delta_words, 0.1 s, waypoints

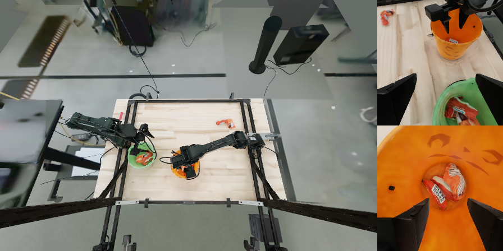R -31 928 137, -19 98 -4, -24 0 97, 51. L -231 819 231, 68 71 -17, -23 -1 -97, 79. Camera 1044, -1 92 39, 100 1 0

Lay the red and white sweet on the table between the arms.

R right 39 up 55 away 30 tipaway 1 ccw 2 tipleft 2 open 1 L left 1 down 1 away 1 tipaway 0 open 1
